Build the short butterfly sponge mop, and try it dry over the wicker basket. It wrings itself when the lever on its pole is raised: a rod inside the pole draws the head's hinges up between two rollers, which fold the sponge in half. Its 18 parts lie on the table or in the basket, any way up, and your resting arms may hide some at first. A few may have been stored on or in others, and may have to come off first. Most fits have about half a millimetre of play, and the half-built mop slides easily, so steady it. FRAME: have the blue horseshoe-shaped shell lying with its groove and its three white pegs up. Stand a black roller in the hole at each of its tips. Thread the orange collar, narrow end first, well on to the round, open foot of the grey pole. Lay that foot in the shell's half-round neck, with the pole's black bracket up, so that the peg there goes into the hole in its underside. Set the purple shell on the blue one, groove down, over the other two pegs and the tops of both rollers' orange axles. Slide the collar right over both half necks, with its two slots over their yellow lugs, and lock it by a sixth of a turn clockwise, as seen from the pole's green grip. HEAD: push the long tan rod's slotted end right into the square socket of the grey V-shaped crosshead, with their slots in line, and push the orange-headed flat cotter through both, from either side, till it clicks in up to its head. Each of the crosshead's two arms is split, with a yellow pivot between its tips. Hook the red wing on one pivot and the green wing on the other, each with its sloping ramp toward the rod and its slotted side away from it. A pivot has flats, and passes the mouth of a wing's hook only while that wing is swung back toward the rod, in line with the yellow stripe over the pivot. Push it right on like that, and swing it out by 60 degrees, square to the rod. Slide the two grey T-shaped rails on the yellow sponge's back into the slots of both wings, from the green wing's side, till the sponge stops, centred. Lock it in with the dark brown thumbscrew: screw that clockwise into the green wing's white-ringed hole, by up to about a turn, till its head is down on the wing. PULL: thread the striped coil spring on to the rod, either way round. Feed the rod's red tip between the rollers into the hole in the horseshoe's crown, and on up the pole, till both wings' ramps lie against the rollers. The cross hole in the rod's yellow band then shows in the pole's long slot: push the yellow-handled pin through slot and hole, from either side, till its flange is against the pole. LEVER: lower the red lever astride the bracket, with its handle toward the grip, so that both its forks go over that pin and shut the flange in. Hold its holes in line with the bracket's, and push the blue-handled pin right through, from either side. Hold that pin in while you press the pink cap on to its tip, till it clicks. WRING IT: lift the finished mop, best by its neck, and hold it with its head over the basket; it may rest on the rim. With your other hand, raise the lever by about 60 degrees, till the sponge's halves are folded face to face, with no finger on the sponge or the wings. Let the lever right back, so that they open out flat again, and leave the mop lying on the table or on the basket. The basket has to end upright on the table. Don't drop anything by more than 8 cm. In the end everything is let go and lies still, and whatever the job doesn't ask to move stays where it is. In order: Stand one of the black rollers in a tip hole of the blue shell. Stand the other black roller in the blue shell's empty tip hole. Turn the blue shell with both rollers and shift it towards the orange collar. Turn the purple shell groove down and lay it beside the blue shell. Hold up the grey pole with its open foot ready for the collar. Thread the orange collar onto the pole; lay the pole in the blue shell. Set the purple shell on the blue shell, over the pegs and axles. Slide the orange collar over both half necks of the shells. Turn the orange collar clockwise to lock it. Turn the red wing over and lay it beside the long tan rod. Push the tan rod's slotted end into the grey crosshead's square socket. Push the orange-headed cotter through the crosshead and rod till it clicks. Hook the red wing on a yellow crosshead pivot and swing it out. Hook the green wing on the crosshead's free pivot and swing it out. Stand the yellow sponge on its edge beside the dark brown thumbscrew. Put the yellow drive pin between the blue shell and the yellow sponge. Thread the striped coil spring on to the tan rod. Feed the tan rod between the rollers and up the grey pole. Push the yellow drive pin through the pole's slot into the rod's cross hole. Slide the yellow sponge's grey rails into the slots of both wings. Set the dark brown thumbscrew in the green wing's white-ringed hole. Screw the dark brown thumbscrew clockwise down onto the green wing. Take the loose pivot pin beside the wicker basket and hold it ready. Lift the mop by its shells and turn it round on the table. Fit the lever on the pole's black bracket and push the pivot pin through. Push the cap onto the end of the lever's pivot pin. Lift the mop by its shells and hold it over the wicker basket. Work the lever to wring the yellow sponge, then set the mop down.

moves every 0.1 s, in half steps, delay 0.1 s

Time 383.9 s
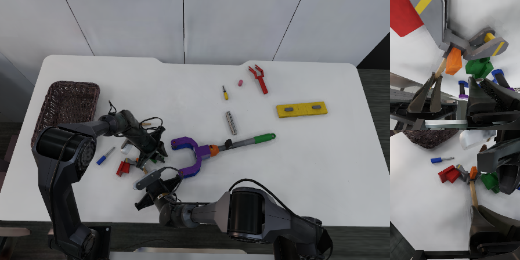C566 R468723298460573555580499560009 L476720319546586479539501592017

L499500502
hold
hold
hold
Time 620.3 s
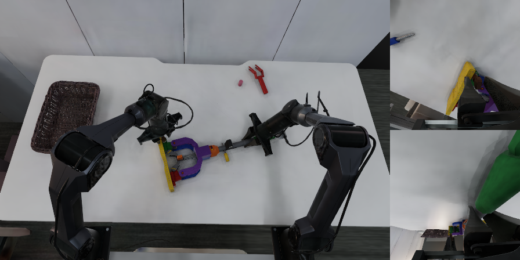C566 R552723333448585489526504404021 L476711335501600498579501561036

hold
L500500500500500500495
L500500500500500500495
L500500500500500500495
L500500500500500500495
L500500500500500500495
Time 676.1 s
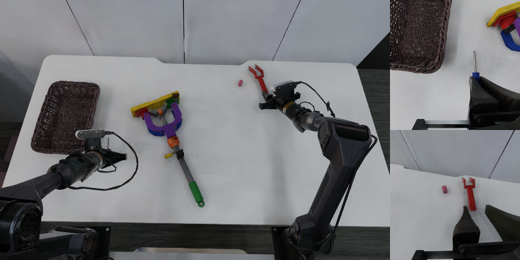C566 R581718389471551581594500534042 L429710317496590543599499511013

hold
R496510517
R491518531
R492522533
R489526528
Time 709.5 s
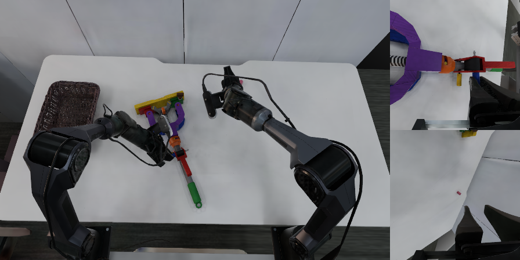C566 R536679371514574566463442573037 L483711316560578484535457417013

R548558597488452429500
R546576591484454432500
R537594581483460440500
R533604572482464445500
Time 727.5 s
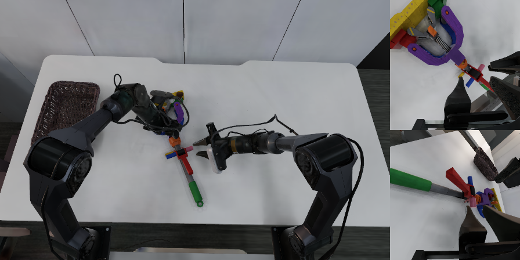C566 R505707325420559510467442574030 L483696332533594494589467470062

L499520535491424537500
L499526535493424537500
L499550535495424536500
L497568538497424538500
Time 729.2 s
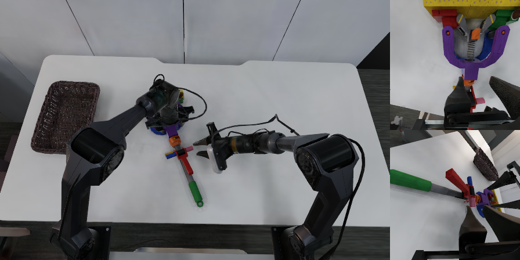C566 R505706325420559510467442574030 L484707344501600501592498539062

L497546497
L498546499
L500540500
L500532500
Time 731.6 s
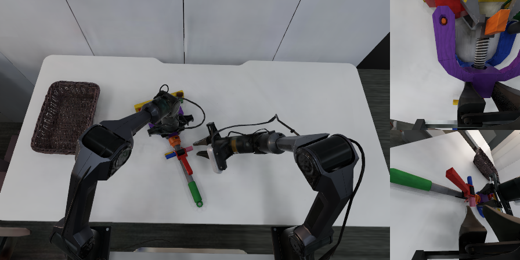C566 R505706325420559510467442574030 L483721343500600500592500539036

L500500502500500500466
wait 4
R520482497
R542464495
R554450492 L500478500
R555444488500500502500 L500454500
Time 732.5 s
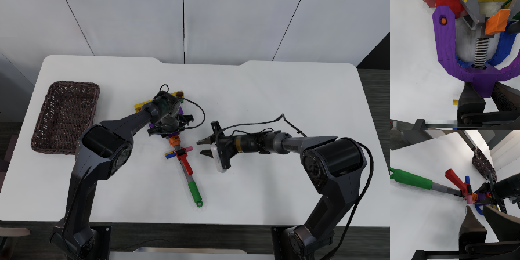C566 R509702325420559511467442574030 L483721343500600500592500539036

R533436485502502508500 L498434500
R514428484503508512500 L498414500
R494422483504512517500 L485396500507494496490
R481422482505514519500 L472388497511492495490
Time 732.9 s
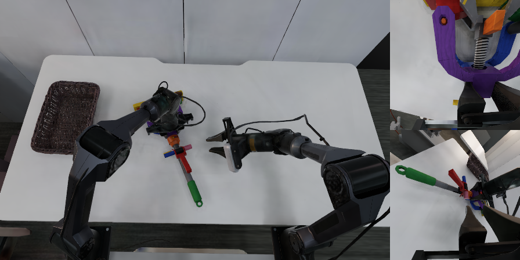C566 R515691323418555515472439574030 L482716341498600498592503539036

R468422481502518524500 L454388491514486492490
R462424481500520525500 L436394485515482494490
R458438480490522527500 L425416480512478497490
R456454480484524527500 L421432481510478498490
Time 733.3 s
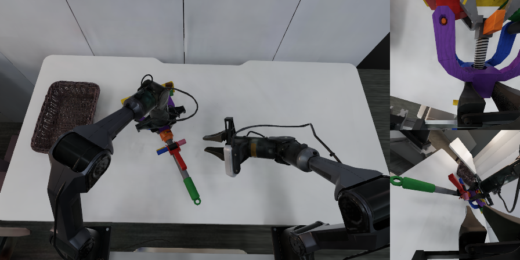C566 R510678319413544522486434574030 L475701340501600503589498546036

R465472486483522521500 L436450485508482498490
R463486485478520518500 L434462484506480499490
R461494483473520517500 L427470482504476501490
R465500484474518513500 L436474483504480501490
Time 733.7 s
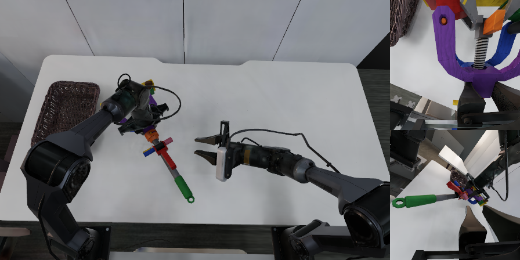C566 R504673314410534527502442581030 L463695336500600503583499556036

R463502483472518513500 L432476486504476501490
R458504480469520514500 L426478486506474500490
R462506481470516512500 L434480486506478500490
R460512481468518510500 L430482485506476500490
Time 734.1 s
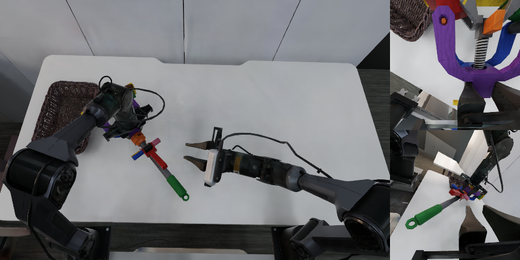C566 R497672310409529530514455588030 L451694332497600501574501567036

R455516478465518509500 L426484486506472500490
R460516479469516508500 L437484487506476500490
R458516480467516508500 L431484487506472500490
R453514477465518509500 L426486484507470502490
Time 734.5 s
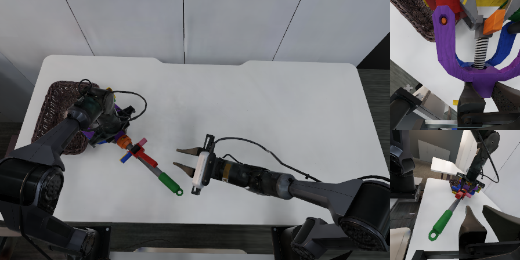C566 R490673305410528532524472593030 L439694329496600500563502577036

R458512480471516507500 L437486487509474502490
R452510483469516508500 L432484486509472502490
R448510484471516507500 L432484486509474502490
R453510485475514506500 L444484490509478502490
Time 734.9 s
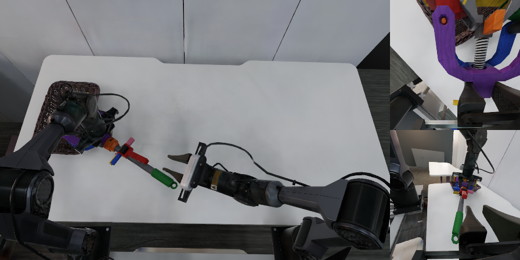C566 R483674301411528535533489594030 L428694326495600500550503586036

R456512497482510503500 L459494494509484502490
R458516507490506501500 L473502499509488502490
R459516510494502500500 L482506501509492502490
R469514506 L488500503507496502490
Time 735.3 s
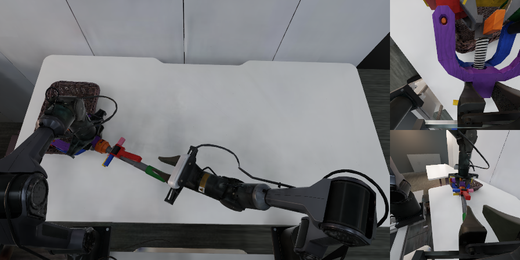C566 R476675300412529538539499592030 L422695324494600500542502591036

R472510505 L491494504506498500490
R474510505 L495490505506498500490
R474510505 L497490505506500500490
R476510504 L497490505
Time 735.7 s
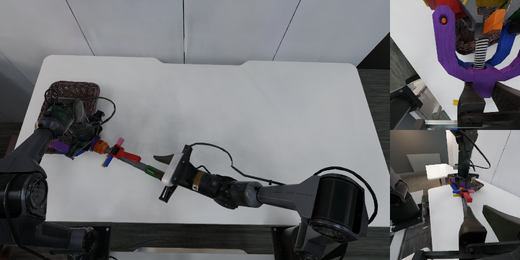C566 R473677302412529537539500592030 L420696323494600501540502592036

R476510504 L497490505
R476510504 L499490504
R478508504 L499492504
R484506502 L500496502
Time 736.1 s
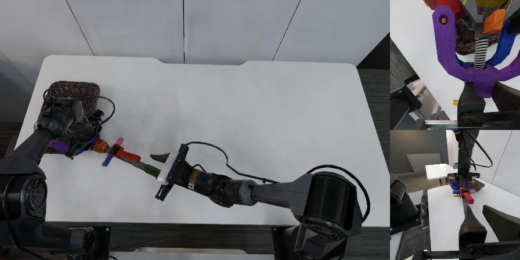C566 R470677303412529537539500592030 L420695324494600502540500592036

R489506499
R491508498
R491508498
R491508498
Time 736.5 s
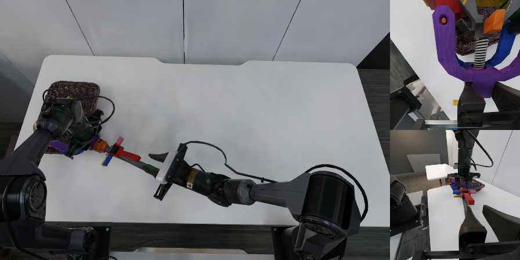C566 R470677303412529537539500592030 L420695324494600503540500592036

R495506497
R498504499
hold
hold
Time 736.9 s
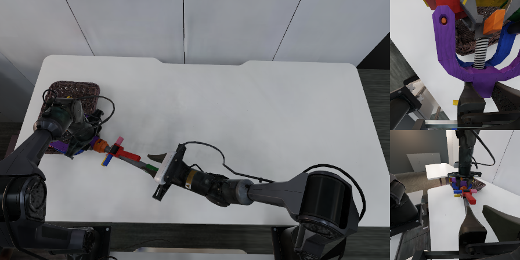C566 R469678303412530537539500592030 L420695324494600503540500592036

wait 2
R483504506
R469510514
R461512516
R463512516
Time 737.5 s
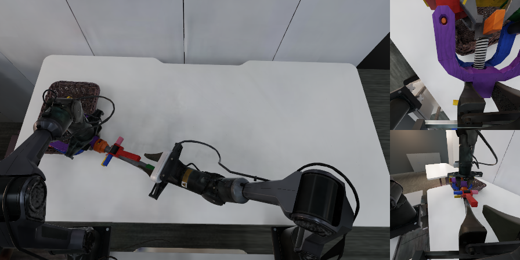C566 R465679304412530537539500592030 L420695324494600503540500592036

R471510514
R482506509
R486504508
R487504507
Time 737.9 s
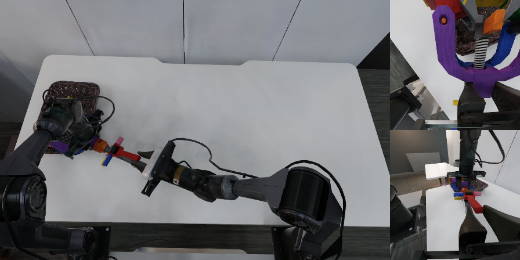C566 R461681306412530537539500592030 L420695324494600503540500592036

R486504508
R486504508
R486504508
R486504508
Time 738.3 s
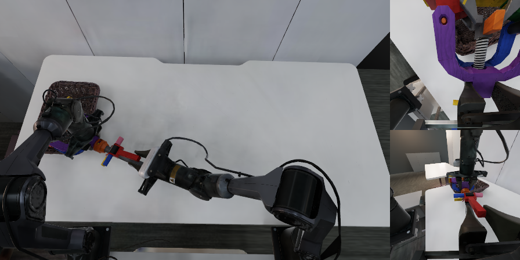C566 R458682307412530537539500592030 L420695324494600503540500592036

R491502504
R497500503
hold
hold
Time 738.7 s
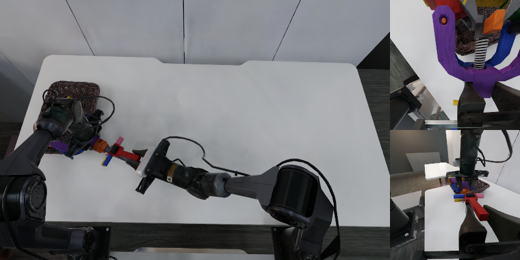C566 R457683308412530537539501592030 L420695324494600503540500592036

R500500502500500500470
R500498502500500500470
R500500502500500500484
R500500502500500500485
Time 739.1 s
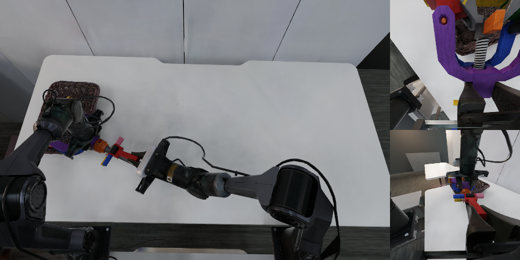C566 R457683308412530537539501592015 L420695324494600503540500592036

R500500502500500500485
R500500502500500500485
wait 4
R496488501493500481490
R494478501485500465490
R494476501480496462490
R496476499480492470490
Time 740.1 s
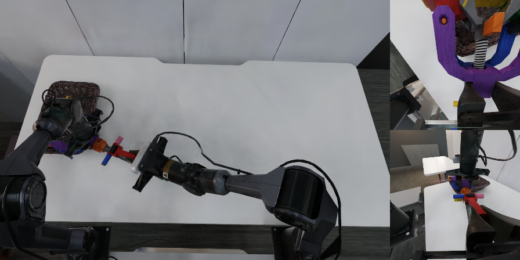C566 R455681309416541535539500592015 L420695325494600504540499592036

R496478499477494469490
R494478500477494460490
R493480498483500457490
R493482498489506457490
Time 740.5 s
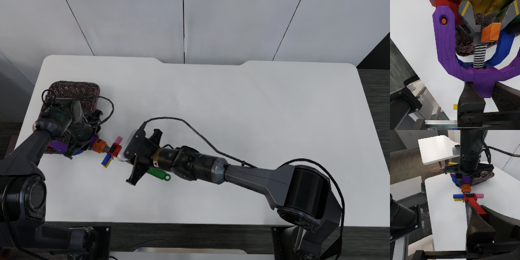C566 R454677310425561527537504593015 L419695324494600503540500592036

R488480501490506461507
R483478504490504461500
R478476510491500473500
R472474511495500487500
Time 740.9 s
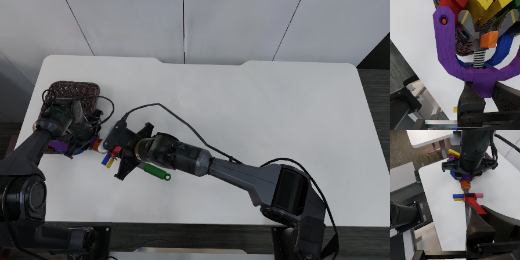C566 R452673310443578524540501592016 L420695324494600504540499592036

R464472513
R455470516
R447468520504498509500
R441466521506498515500 L505500495
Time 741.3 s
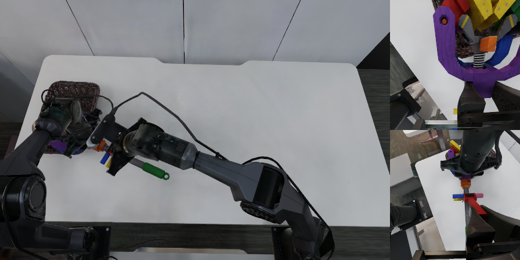C566 R449672312451584521540501591016 L418695325492600505540498592036

R440468524507498521500 L509500494
R442472523508500523500 L513502493
R455480518507500519500 L513502493
R466486513506500515500 L513502493
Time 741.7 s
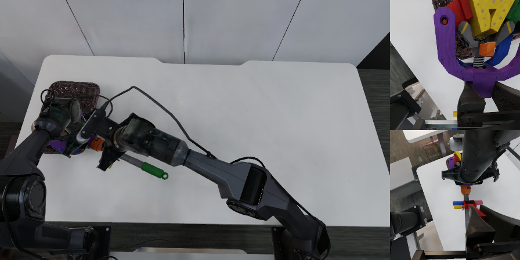C566 R444669314448582522540501591016 L418695325492600505540498592036

R475490508505498513500 L511502493
R477492508505498511500 L509502496
R479494507505500511500 L507502496
R479494507505500511500 L505500497
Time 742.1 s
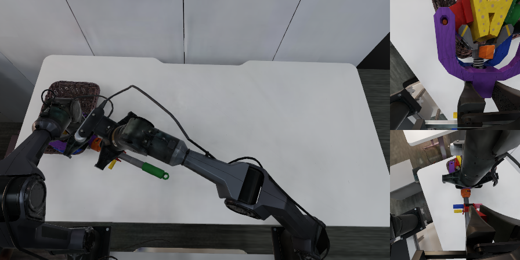C566 R443668315447581523540501591016 L419695325492600505540499591036

R479494507503498512500 L505500497
R479494507505498511500
R479496507505498511500
R479496507505498511500
R479496505504498509500
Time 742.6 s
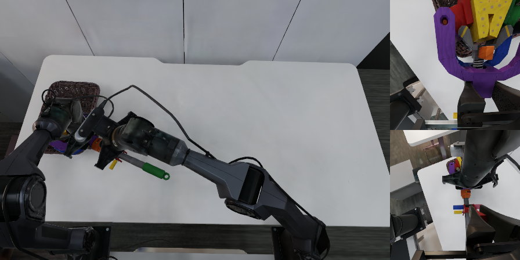C566 R442668315446581523540501591016 L419695325493600504540499591036

R479496505502500510500
R479496507502500510500
R479496507504498509500
R479498507504498509500
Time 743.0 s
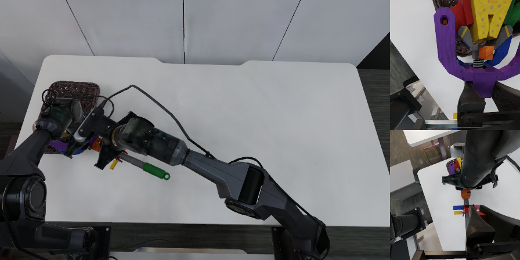C566 R442668315446581523540501591016 L419695325493600504540499591036

R479498505502500510500
R479498507502500510500
R471498509505500513500
R464498513506498515500
R458498515506498517500
R459498517507498519500
R459500517507500519500
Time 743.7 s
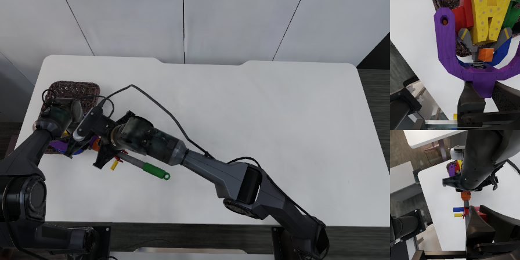C566 R441668315445580523540501591016 L419695324493600504540499591036

R458502515507498519500
R458502515509498518500
R460504514507498519500
R466504513506500515500
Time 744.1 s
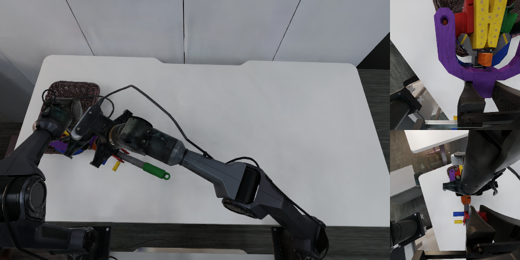C566 R438667316441577525540501592016 L419695324493600504540499591036

R470506510505500513500
R473508509505500511500
R475510508504498509500
R477510508504498509500
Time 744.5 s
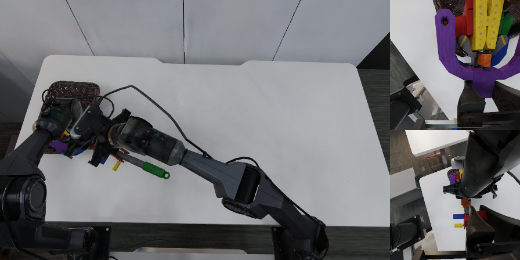C566 R437667317439575526540501592016 L419695324493600504540499592036

R479512507504500507500
R479512507502500508500
R481514507502500508500
R481514507502498508500
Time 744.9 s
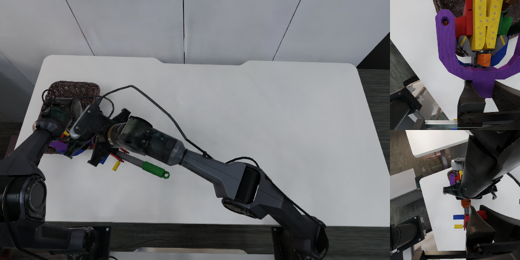C566 R437666317439575526540501592016 L419695324493600504540499592036

R481514507501498506500
R481514505501500506500
R481514505503500505500
R483514504501500506500
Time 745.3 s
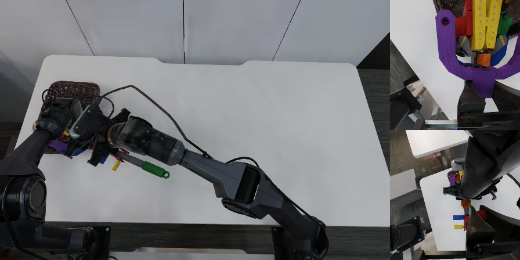C566 R437666317438574526540501592016 L419695324493600504540499592036

R483514504501498506500
R483516506501498506500
R483516506501500506500
R483516504501500506500
R496514499501500506500
R509512494501498506500
R520514489
R529514484 L495498503
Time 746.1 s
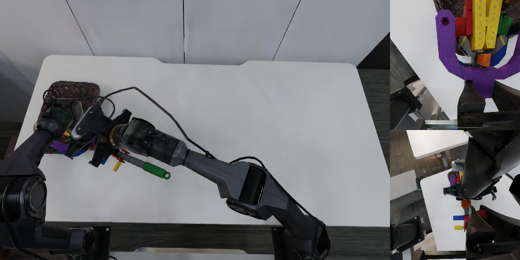C566 R438666317436572526540502592016 L421695324494600502541500591036

R535520483503500503500 L489498507
R539524482503500505500 L486498510
R537526482509500518500 L486498510
R534528481514500529500 L488498509
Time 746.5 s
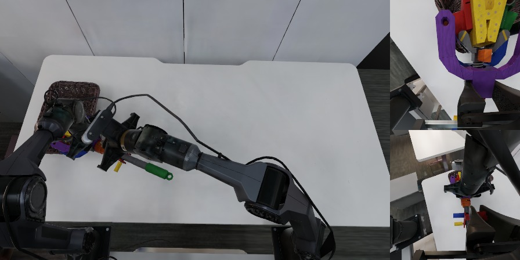C566 R443666314431567529540502592016 L422695323495600502540500592036

R529530484512496532500 L489498507
R523532486507492529500 L491498506
R520530489509492529500 L495498505
R518528489510496532500 L501498504
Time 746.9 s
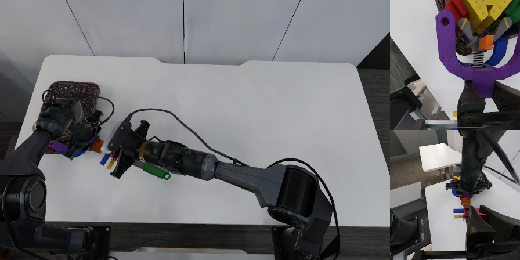C566 R446669313419549531537503593016 L419695323493600502539500592036

R518526491514504531500 L505498505
R516526492518508528500 L507500502
R513522495515508519500 L509500502
R513524493513506517500 L508502498
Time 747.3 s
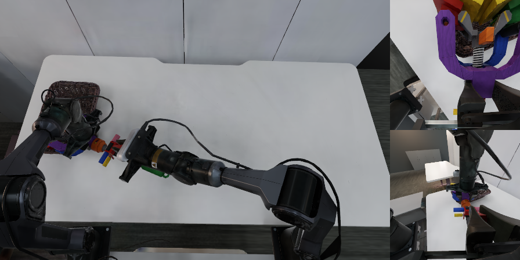C566 R448670312412533535538502592015 L419695324493600504540499592036

R511526493511502520500 L505502497
R510526491512500522500 L505502495
R509522494508500514500 L505502495
R505520495503500505500 L504502493
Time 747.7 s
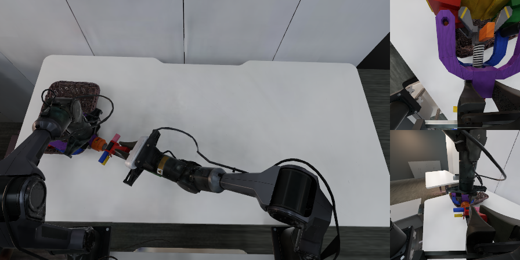C566 R450671311410519539540500592015 L419694325493600505541498591036

R503518497 L504502493
R501518498 L505502495
R501518498 L503502495
R501518498 L503502495
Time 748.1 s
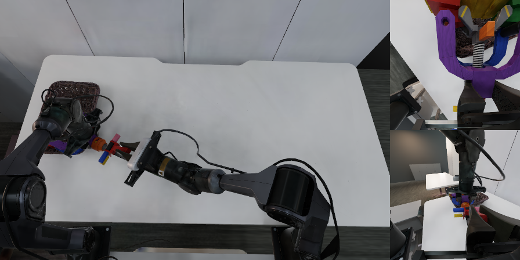C566 R450672311410517539540500592015 L419694325493600505541498591036

R501516498 L503502495
R501516498 L503502495
R501514498 L503502495
R501514498 L503502495
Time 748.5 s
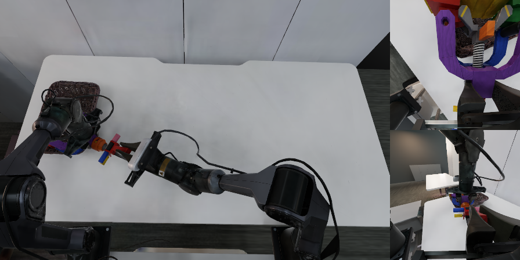C566 R450672311410516539540500592015 L419694325493600505541498591036

R501514498 L503502495
R501514498 L503502495
R501514498 L501502496
R500514498 L501502498
R500512498
R500514498
R500512498
R500512498
R500512498
R500512498497498497520
R500512498499498496520
R502506500500500498511 L497500503
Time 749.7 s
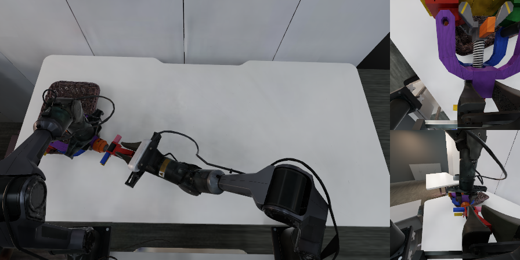C566 R450675311410518539539500592029 L421695324495600502540500592036

R502484501 L482498511505500505490
R500478502 L479498514506500507490
R500478502 L483498513506502507490
R500480502 L484498510505500505490
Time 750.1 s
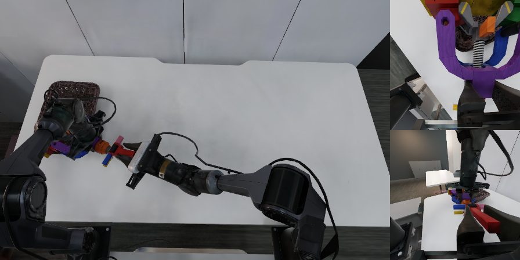C566 R450677311410520538539500592034 L422695323495600501540501592036

R500484502 L492498508
R500490502 L497498503
R500492502
R500494500
